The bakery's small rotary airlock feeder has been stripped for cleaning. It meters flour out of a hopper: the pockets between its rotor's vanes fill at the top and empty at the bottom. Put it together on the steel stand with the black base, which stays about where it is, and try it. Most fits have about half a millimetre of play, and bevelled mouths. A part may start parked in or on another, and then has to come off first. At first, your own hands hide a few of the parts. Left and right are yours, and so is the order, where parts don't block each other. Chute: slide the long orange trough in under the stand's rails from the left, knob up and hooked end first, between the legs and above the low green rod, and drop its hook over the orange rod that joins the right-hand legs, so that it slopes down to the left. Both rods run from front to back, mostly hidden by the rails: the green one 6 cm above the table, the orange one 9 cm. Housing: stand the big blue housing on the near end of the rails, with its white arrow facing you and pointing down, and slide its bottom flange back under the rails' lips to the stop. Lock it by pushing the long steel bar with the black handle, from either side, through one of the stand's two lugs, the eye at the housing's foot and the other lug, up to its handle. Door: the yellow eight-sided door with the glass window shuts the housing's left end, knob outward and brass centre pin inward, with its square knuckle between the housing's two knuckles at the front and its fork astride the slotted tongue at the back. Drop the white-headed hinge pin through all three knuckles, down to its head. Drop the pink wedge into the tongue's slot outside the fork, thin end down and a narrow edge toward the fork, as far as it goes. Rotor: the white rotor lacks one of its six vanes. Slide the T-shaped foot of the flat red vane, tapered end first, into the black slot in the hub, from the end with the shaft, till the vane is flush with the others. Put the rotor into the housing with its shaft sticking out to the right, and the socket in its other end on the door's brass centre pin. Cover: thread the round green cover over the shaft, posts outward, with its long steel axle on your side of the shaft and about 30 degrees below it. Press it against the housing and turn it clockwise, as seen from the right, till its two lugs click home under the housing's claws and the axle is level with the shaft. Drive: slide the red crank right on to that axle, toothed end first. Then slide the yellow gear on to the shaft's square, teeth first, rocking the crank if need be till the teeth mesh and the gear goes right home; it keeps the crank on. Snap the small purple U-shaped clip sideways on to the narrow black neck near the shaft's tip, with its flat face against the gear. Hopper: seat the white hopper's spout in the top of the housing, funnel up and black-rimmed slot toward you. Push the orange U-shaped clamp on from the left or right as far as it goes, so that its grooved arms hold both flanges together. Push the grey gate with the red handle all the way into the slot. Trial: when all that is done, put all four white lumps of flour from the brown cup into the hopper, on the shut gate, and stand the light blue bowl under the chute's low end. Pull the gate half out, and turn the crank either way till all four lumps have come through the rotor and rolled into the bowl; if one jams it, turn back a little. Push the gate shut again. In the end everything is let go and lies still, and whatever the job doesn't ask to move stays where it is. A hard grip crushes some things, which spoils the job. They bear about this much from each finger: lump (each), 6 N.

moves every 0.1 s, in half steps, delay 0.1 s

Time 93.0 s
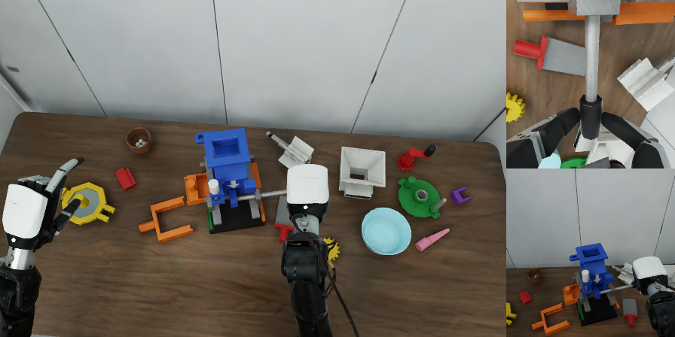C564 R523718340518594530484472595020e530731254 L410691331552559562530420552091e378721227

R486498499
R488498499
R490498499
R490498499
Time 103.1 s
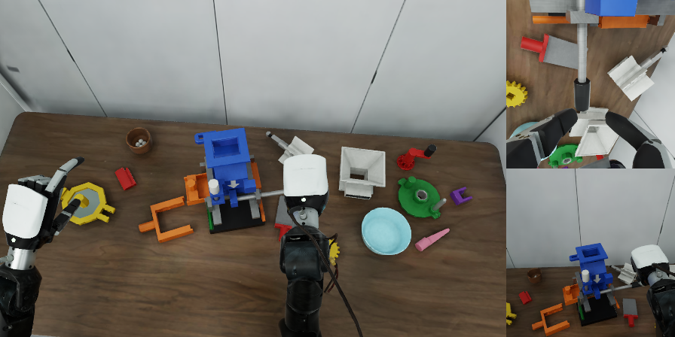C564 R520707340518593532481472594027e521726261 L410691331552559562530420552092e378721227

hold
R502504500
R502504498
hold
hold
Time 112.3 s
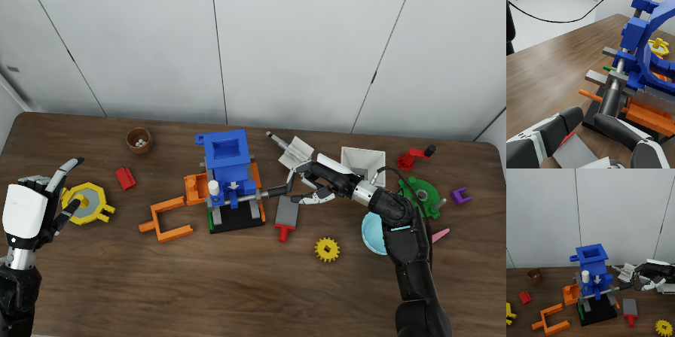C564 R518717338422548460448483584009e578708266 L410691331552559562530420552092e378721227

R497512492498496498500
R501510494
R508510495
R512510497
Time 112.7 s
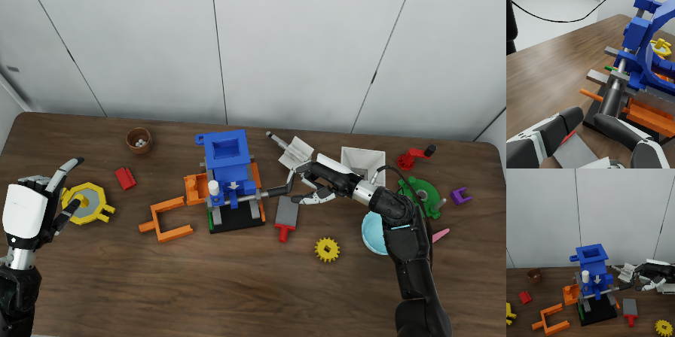C564 R518718337422548459446483583009e578708267 L410691331552559562530420552092e378721227

R516506499
R512502499
R506500497
R504502498
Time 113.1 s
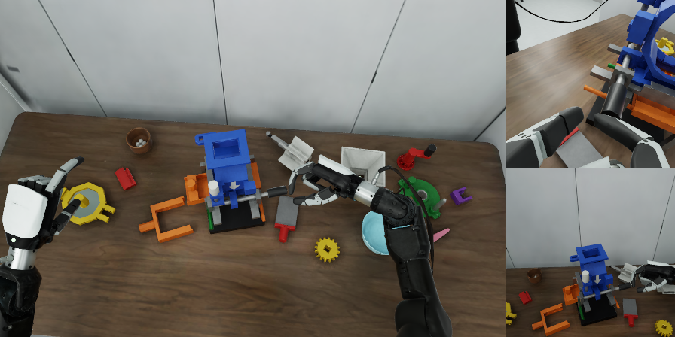C564 R519719337422547458446484583009e578708267 L410691331552559562530420552092e378721227

R504502498
R504502496
R504502496
hold
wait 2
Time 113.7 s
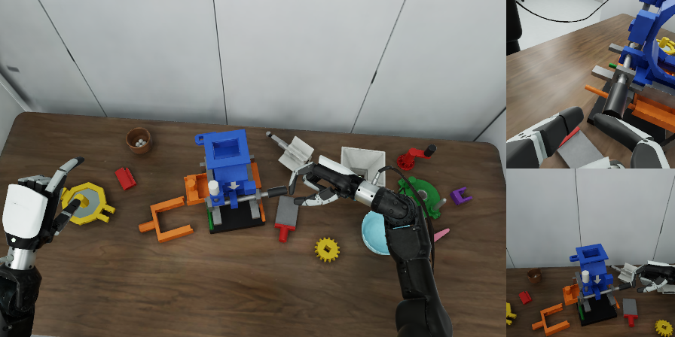C564 R520719337423547458445485582009e578707267 L410691331552559562530420552092e378721227

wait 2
R510500503494508504528
R522500504489516509528
R525500510481520514515
R521500514479520518505
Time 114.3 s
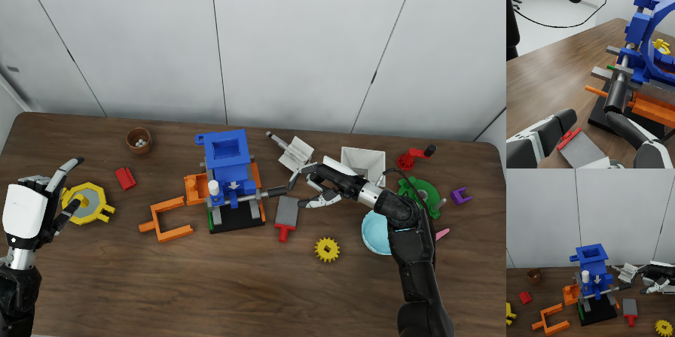C564 R522719337419542459450487586029e579708265 L410691331552559562530420552092e378721227

R509494509478514520500
R500490502476510522500
R492492499474508520500
R486496497472504520500
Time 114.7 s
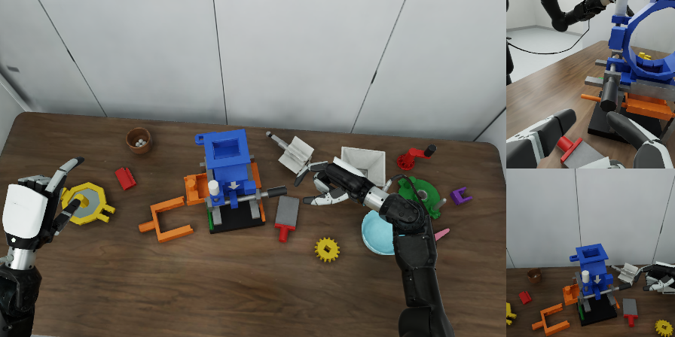C564 R525717339411524462460495592030e579710263 L410691331552559562530420552092e378721227

R482500502474504520500
R481504510473508518500
R483512513477508512500
R487514513484508505500
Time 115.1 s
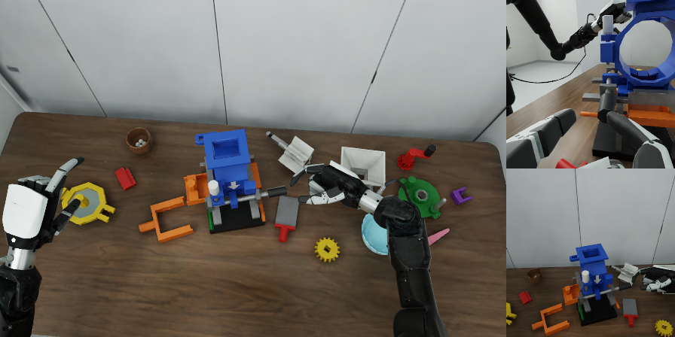C564 R522716339408506462463507593030e577711263 L410691331552559562530420552092e378721227

R489510515490506505500
R489508515490506505500
R489510515490506503500e502496504
R489508513492506503500e506492503
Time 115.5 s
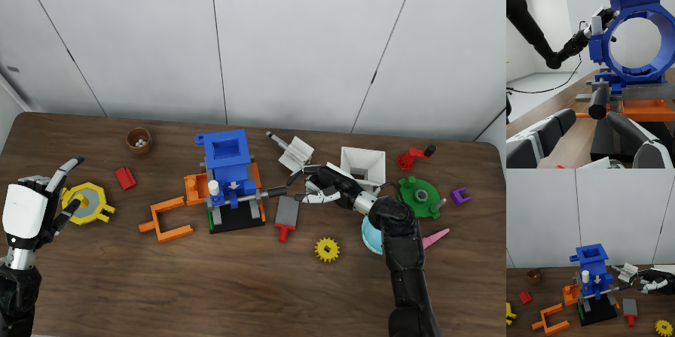C564 R520718341406500466466513593030e575712263 L410691331552559562530420552092e378721227

R493508507
R500506504
R502502504
R502502504
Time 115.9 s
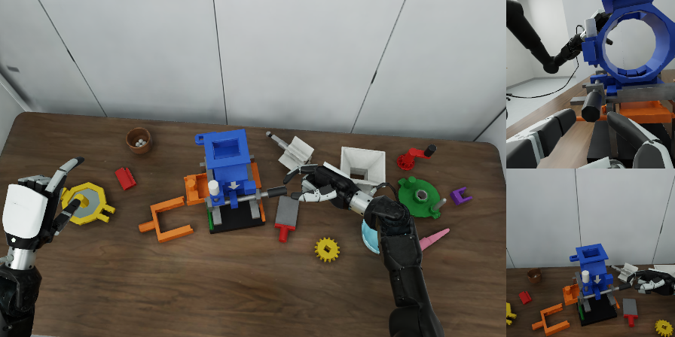C564 R519719342406498467467514593031e575712264 L410691331552559562530420552092e378721227

R500502504
R500502504
hold
hold
hold
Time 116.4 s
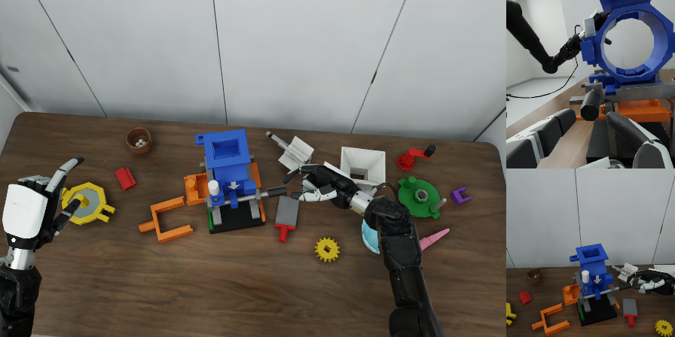C564 R519719342405499467468515593031e575712264 L410691331552559562530420552092e378721227

R488500497
R477500492
R479498490
R479502488
R477504490500498500500e510494497
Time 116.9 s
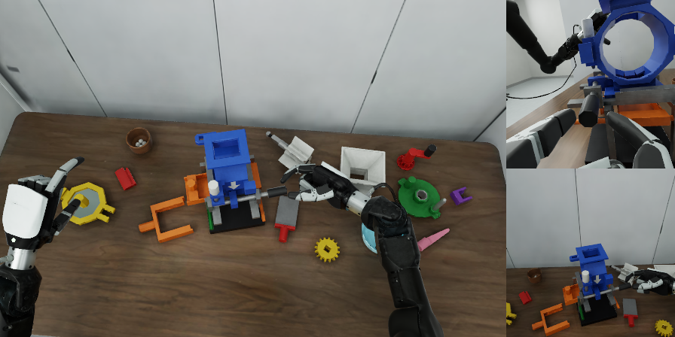C564 R517718342405499468468515594031e575712263 L410691331552559562530420552092e378721227

R477502490e512490499
R481506488
R487500493
R492498497
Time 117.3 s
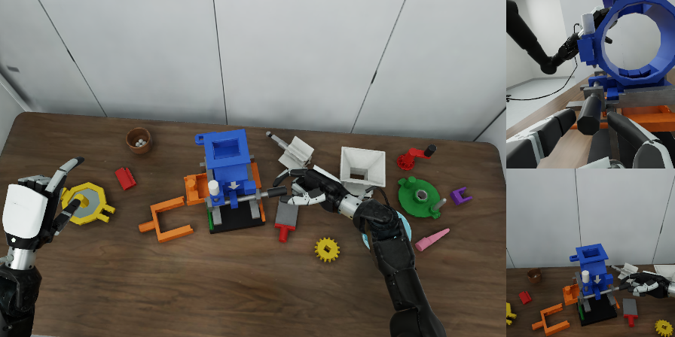C564 R512719340406499467467515593031e576712263 L410691331552559562530420552092e378721227

R492500495e512490501
R488500495e514488501
R491504493
R496498496504498498465
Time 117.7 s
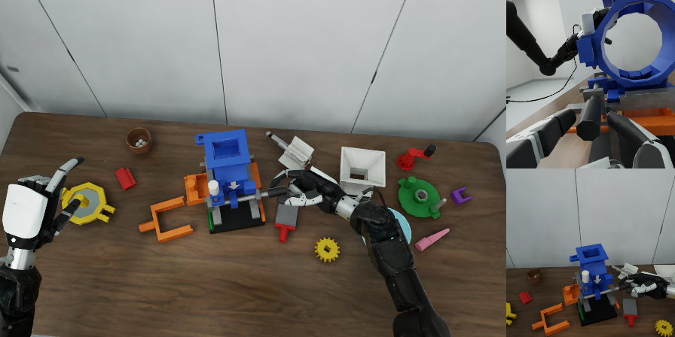C564 R510719339405498468468516593031e578711263 L410691331552559562530420552092e378721227

R500496500502498500465
R500498500502500500486
R500496500502500500486
R500498498502500500486
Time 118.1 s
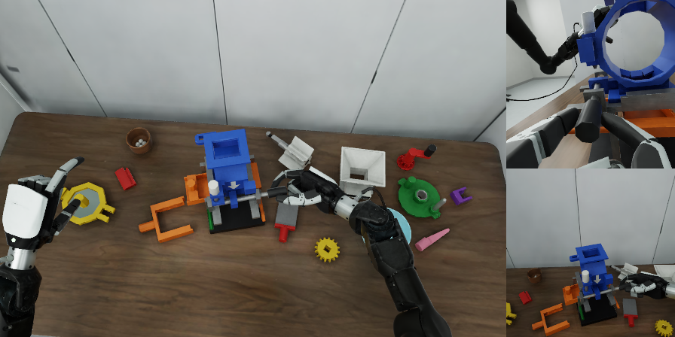C564 R510719339406499467467515593019e578711263 L410691331552559562530420552092e378721227

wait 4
R500498496500502500490
R501498494500504500490
R501498492500506500490
R503498492500506500490e521490488
R503498494e519488492
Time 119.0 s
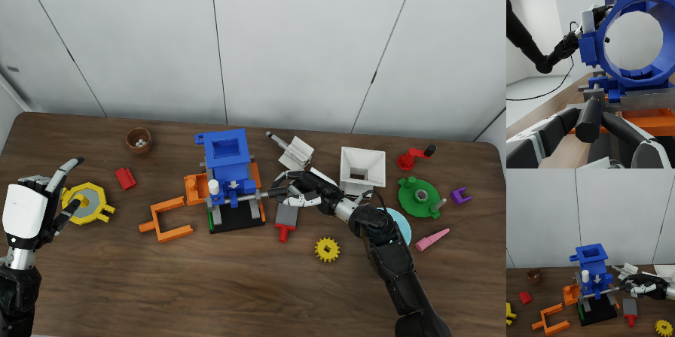C564 R510719339404500471471515595019e579711261 L410691331552559562530420552092e378721227

R503500494
R500498496
R500498496
R500498496
R500498496
R500496496
R500496496
R500498496
R500498496
R500498496
R500498496
R500498496
R494498497
R490498495
R486498495
R482496496e508486505
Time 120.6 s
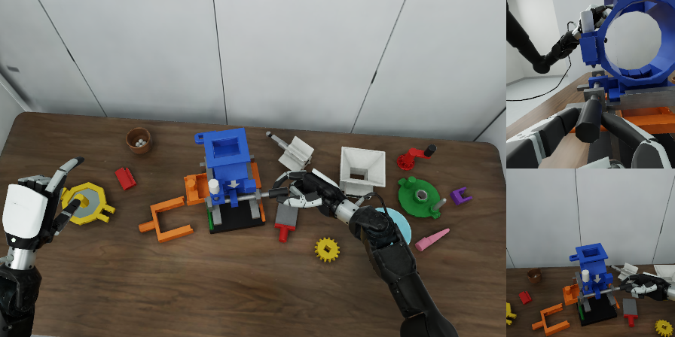C564 R511719339404501472473515595019e581710261 L410691331552559562530420552093e378721227

R479496494e511484509
R479500494
R475498492
R473498492
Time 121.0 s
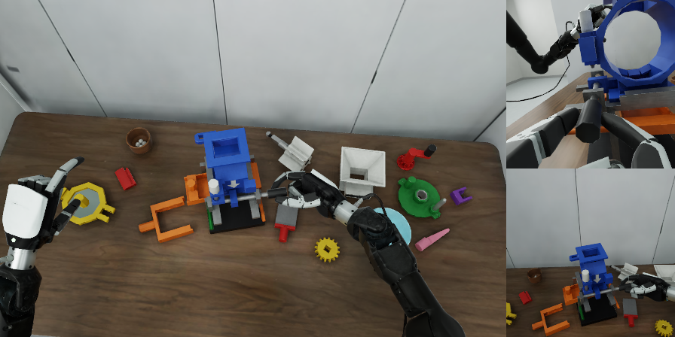C564 R510719339404501473474515595019e583708261 L410691331552559562530420552093e378721227

R473498492e503488512
R471500492e505484514
R479498494
R488498495
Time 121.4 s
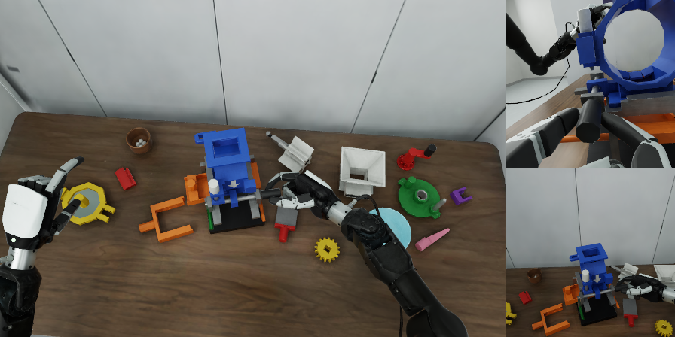C564 R506719338404500473473515595019e583706262 L410691331552559562530420552093e378721227

R492498495
R492498495
R492498495
R492498495
R492498495
R494498497
R496498496
R496498496
R496500496
R496500496
R496498496
R496500496
R498500498
R498500498
R496498496
R498498496
R498500498
R496500498500500502509
R494498497
R492498497
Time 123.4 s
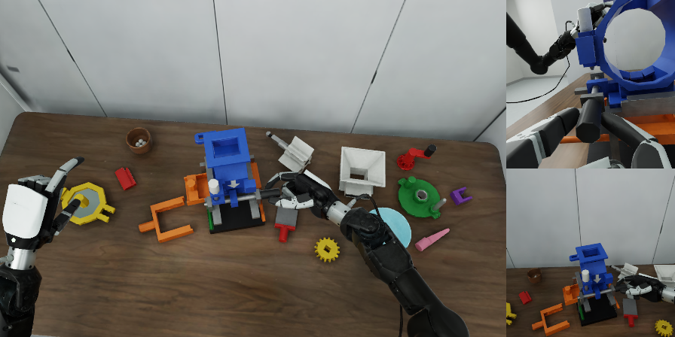C564 R506719338404501473473515595019e583706263 L410691331552559562530420552093e378721227

R492498497e507486507
R492498499500498500530e507486509
R496500498500498498530
R500502502500500500513
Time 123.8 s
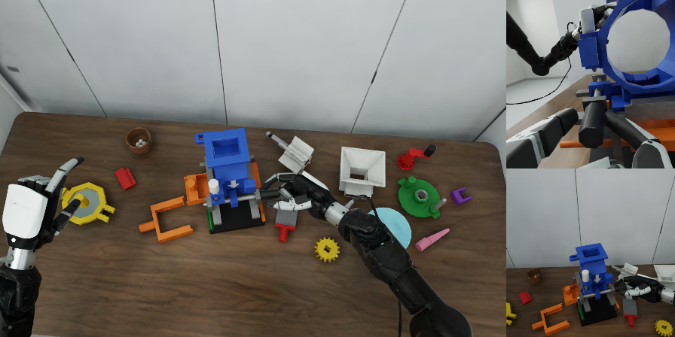C564 R504719337404499471471514595030e584704263 L410691331552559562530420552093e378721227

R509508511500506498505
R509508511498506498500
R509508511
R527502514
R542500517
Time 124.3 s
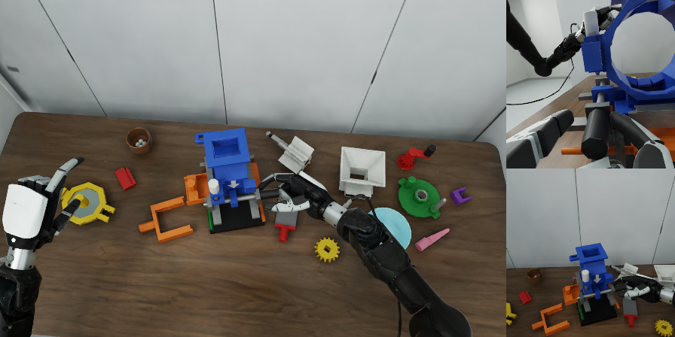C564 R504718336405499470470514594036e584704264 L410691331552559562530420552093e378721227

R544498516
R533496515
R529494512
R527494508e516476505
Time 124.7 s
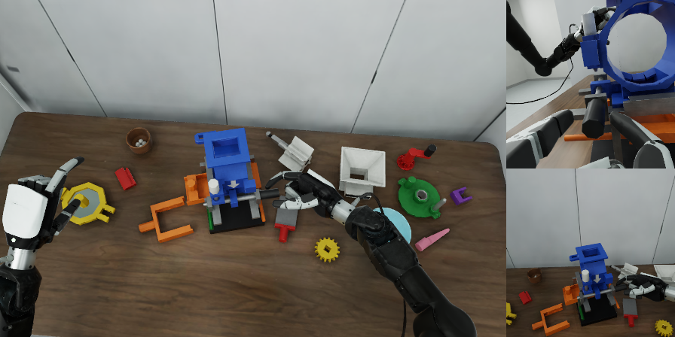C564 R508718338404499471471515594036e585703264 L410691331552559562530420552093e378721227

R529498510e516476505
R527500512
R525500510
R525498508
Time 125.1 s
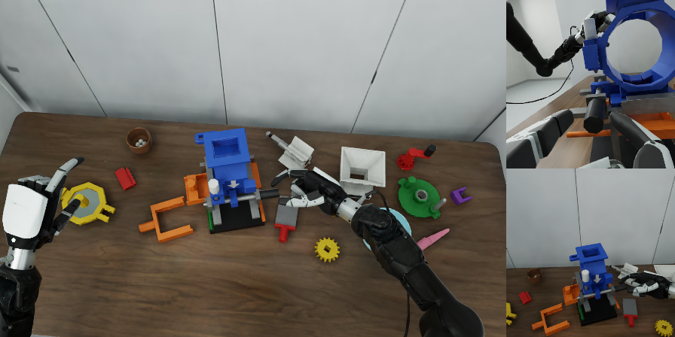C564 R512717339404499471471515595036e587700264 L410691331552559562530420552093e378721227

R525498510
R521498508
R515498507
R510498505
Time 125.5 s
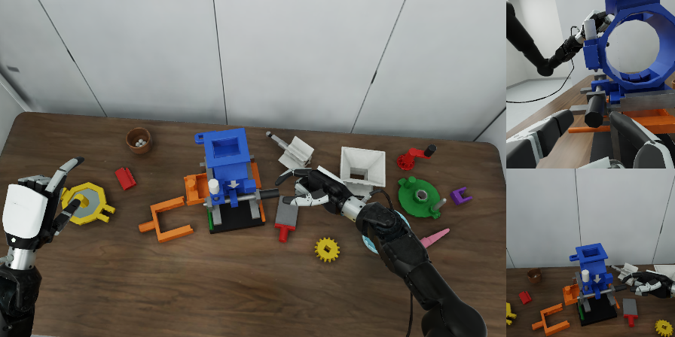C564 R514717339404499471471515594036e588699264 L410691331552559562530420552093e378721227

R508500503
R508500503
R508500503
R508500503
R506500501
hold
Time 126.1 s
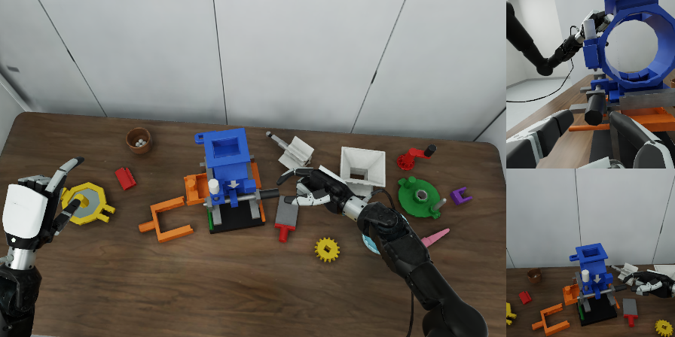C564 R515717340404499471472515595036e588699264 L410691331552559562530420552093e378721227

hold
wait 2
R511488483508496495496
R521478466511492491500
R529466457519486486500
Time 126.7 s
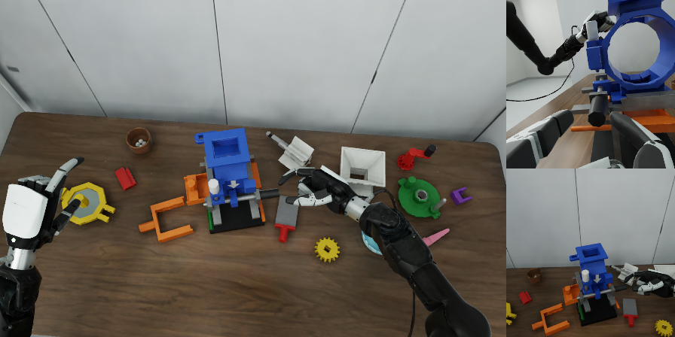C564 R516715338405501470471513595036e590697263 L410691331552559562530420552093e378721227

R528464455524482480500
R521460460528482480500
R515460463528480480500
R505460463526478480500
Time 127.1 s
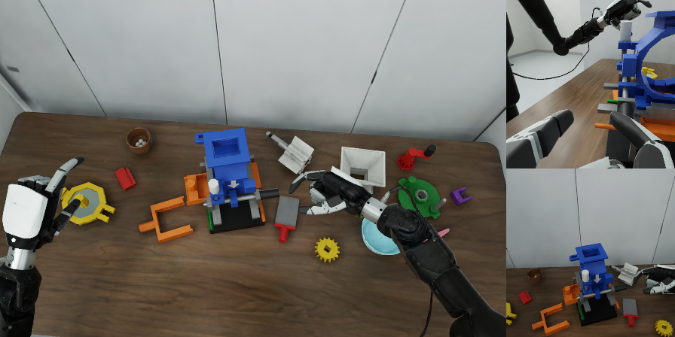C564 R521709330409518461461502592036e597690260 L410691331552559562530420552093e378721227

R501462468524480480500
R496462472526480480500
R494464472526478478500
R488464477526478480500
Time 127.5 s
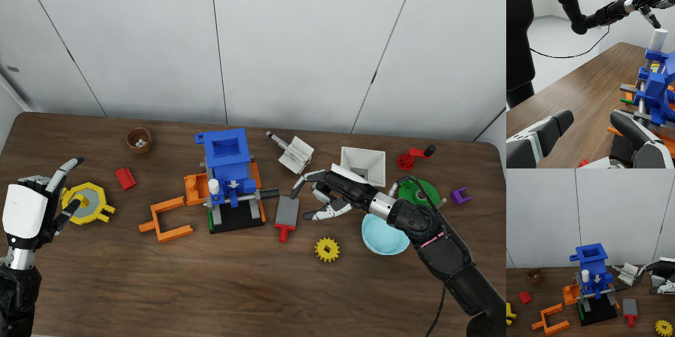C564 R522702324419537454449493586036e600683260 L410691331552559562530420552093e378721227

R484462481528480480500
R479464486528480480500
R475464488529480482500
R469466495531482481500
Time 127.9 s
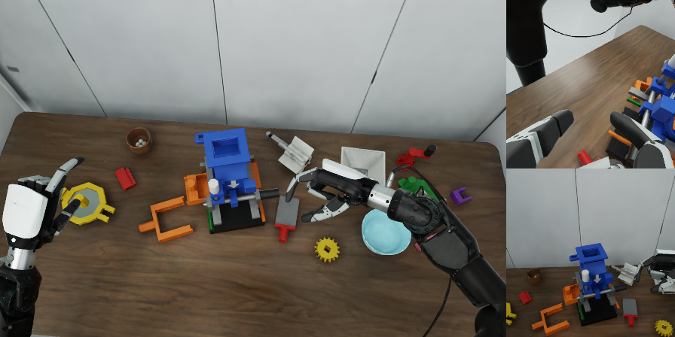C564 R519695321431556453436486576036e601677262 L410691331552559562530420552093e378721227

R464466497533484483500
R458466500533484485500e483488532
R454466504533484485500
R446470507533486487500
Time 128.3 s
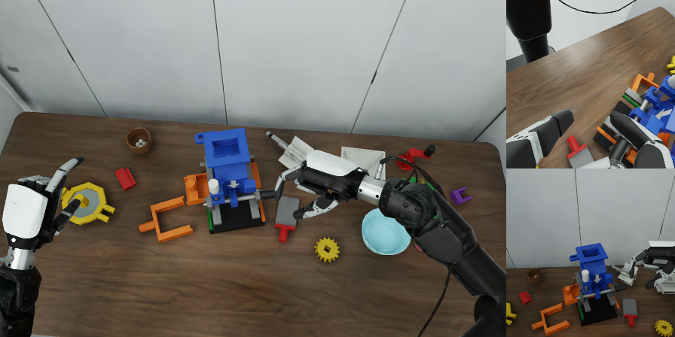C564 R513690320444573460427479565036e599672267 L410691331552559562530420552093e378721227

R444470507533486487500
R441474509535486489500
R439474511535488489500
R433480512535490487500
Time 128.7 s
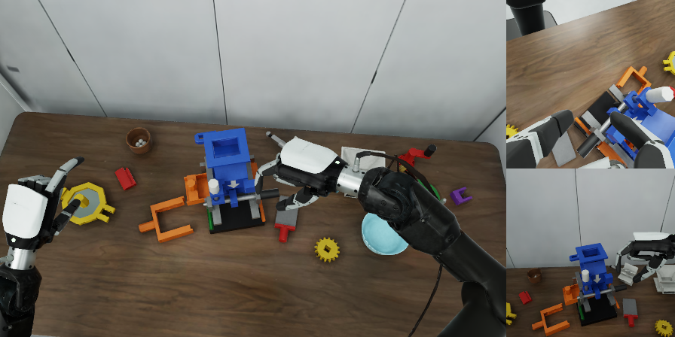C564 R504685322455585475419473553036e594670274 L410691331552559562530420552093e378721227

R431484514535492487500
R429488516533494489500e452502546
R435492516527496490500e453504540
R447494511521498492500
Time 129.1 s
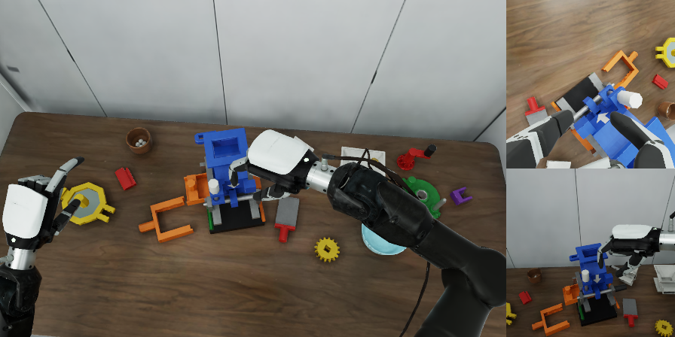C564 R492683326464593494415470543036e587669281 L410691331552559562530420552093e378721227

R457498510515500493500
R465500509511502493500
R471502509509502493500
R476500506508502495500
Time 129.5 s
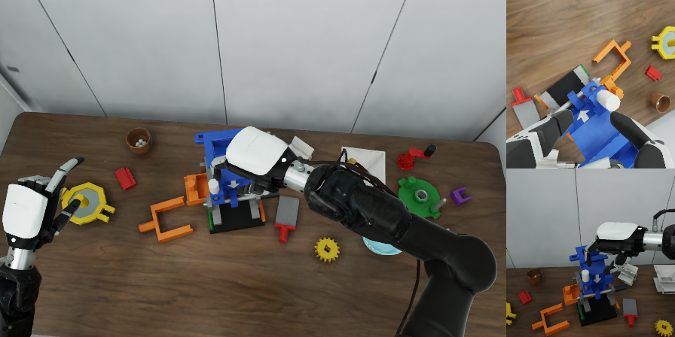C564 R485683328469595503414470541036e581668286 L410691331552559562530420552093e378721227

R478500506506502496500
R480502506508502495500
R480502506508502495500e477512512
R482502504506502496500e477516512
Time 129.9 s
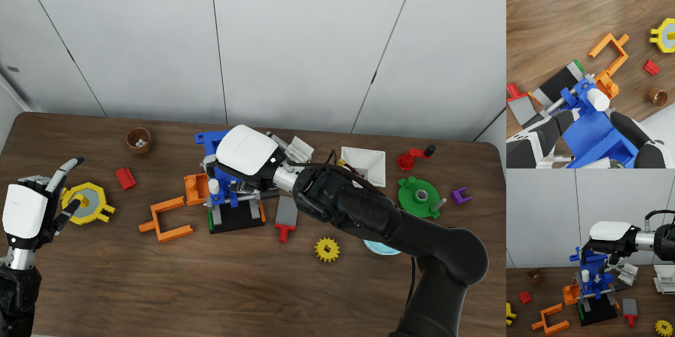C564 R482683330472596508414472542036e578668289 L410691331552559562530420552093e378721227

R482498502
R490500499
R496500500
hold
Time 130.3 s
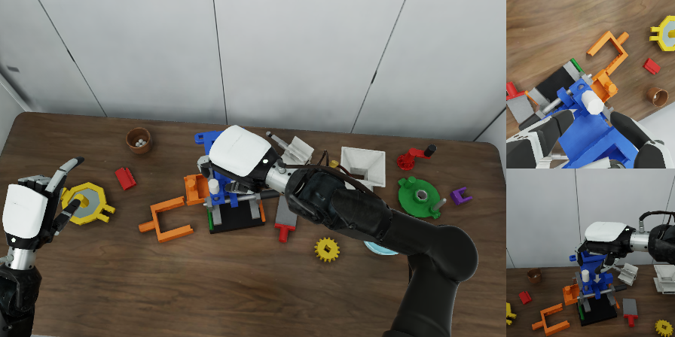C564 R480684330474596509413472542036e575669290 L410691331552559562530420552093e378721227

hold
R494514504
R490530505500502500500
R486536505
